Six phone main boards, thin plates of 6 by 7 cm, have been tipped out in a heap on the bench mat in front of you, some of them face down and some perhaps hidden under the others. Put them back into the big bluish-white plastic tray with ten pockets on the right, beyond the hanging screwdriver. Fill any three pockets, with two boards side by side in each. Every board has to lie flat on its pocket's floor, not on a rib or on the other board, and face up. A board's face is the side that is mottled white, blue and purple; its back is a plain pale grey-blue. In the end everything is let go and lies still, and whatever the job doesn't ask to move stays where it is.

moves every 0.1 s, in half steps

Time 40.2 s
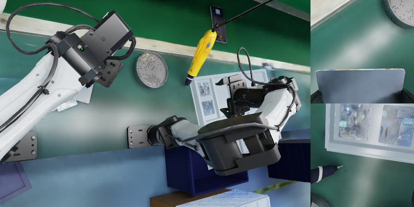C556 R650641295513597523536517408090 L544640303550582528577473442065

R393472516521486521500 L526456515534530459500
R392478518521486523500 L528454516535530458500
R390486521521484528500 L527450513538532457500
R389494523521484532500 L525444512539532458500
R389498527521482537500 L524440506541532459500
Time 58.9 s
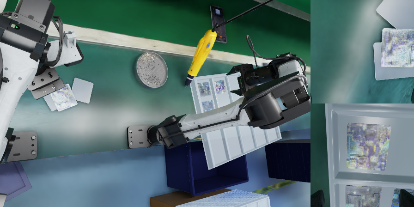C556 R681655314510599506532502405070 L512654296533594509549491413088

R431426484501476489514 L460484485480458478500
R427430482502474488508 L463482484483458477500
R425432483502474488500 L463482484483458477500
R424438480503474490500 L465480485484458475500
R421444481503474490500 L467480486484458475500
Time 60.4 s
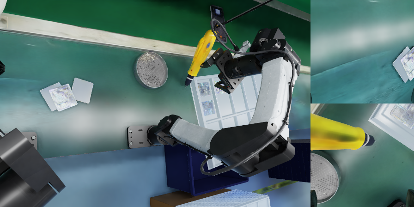C556 R630635309509599511575500434080 L480649292549583528587452491088

R411500487496476503500 L480474496493472480500
R412502485498478503500 L497478498497484485500
R413502484499478502500 L509482500500494488500
R416504483501478503500 L511482501499496490500
R417504481503476504500 L510484503500498491500
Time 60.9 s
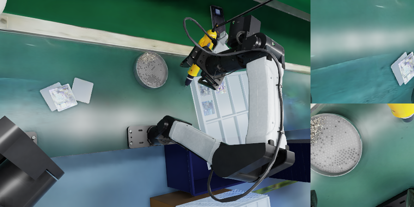C556 R612636307504600509587500451080 L478648291550581531585448499088

R418506479504478505500 L508484502500498491500
R416506478504476505500 L506486501499498493500
R414506477506476506500 L504492500
R414508477505476507500 L503496499
R417508477507478508500
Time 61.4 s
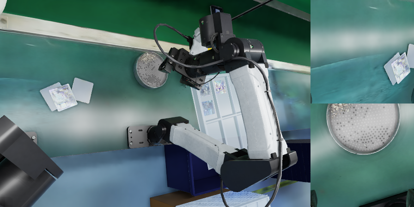C556 R594638303501600508596502472080 L479646291552579531583445500088

R418508479509478509500
R417508481510478510500
R416510483509478512500
R413510484509478512500
R412512485507480513500
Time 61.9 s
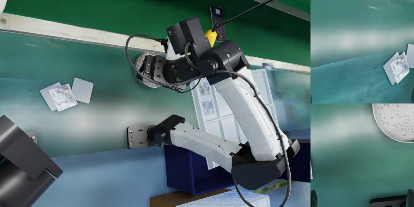C556 R577640297496599509600505493080 L479646291553579531583445500088

R410514484507480513500
R412518485505480512500
R411518483505478512500
R410520484505478512500
R410522484507478513500
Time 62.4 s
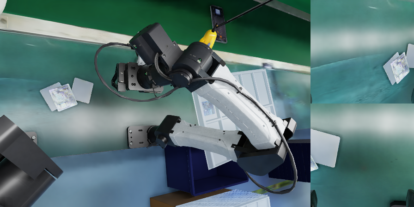C556 R561645292492599508599507512080 L479646291553579531583445500088

R410526484507478513500
R409528486508476511500
R412532485506476510500
R411534487508474511500
R436518496508484511500
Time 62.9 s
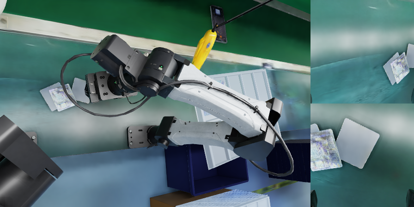C556 R546652287490599506595508529080 L479646291553579531583445500088

R440516496509484512500
R445514497508484511500
R444518494509482509500
R454512500507486508500
R460508503509488509500
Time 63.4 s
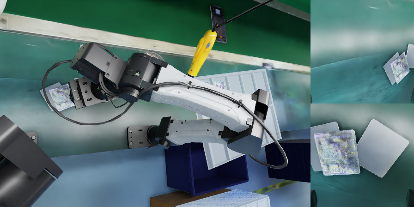C556 R539658285489599506593508536080 L479646291553579531583445500088

R464504503509490509500
R465504501507488508500
R467504502507490508500
R470504504505490507500
R469502501507490508500
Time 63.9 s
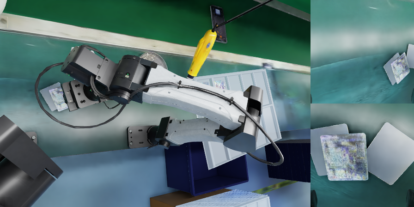C556 R536661284489599506591508540080 L479646292553579531583445500088

R469502501507490508500
R469500501507490508500
R475496504506492506500
R480494507506494506500
R480488507507494508500
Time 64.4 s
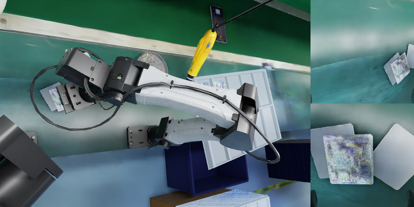C556 R534663283489599505590508542080 L479646292552579531583445500088

R480486507507494508500
R480486507507494508500
R483486506507496508500
R484486505505496507500
R488490505503498506500
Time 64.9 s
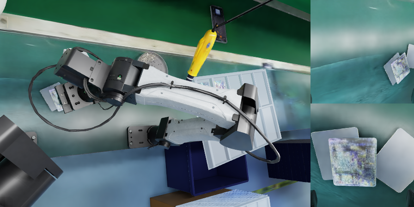C556 R533662283488599507589508544080 L479646292552579531583445500088

R494490503503498506500
R496494503
R500494500
R503496499
R504498497
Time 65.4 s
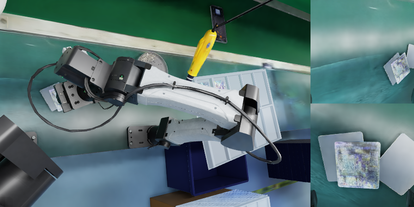C556 R531661284485599508589510545080 L479646292552579531583445500088

R504500497
R505504498
R505506498
R505504498
R505504498
R505504498
R503504499
hold
